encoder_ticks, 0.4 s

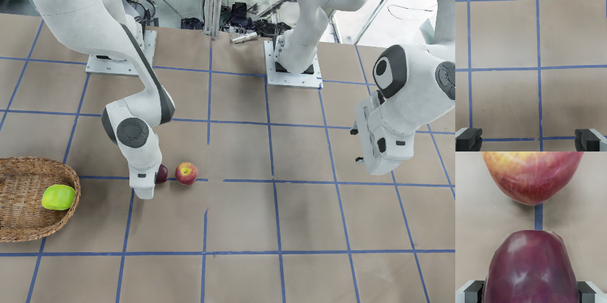R joints 7 36 11 -118 -15 152 -16, 547 -180 53, -1 -1 -100, 100 1 -1, 69. L joints -12 3 16 -129 -1 132 -39, 523 407 267, -1 0 -100, 100 -3 -1, 77. Camera 809 -25 847, -40 11 -91, 0 99 12
2130,2459,2176,706,1878,3779,1869,69,1908,2077,2230,575,2040,3547,1604,77

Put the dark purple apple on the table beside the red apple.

2129,2462,2175,707,1877,3786,1870,64,1908,2077,2230,575,2040,3547,1604,78
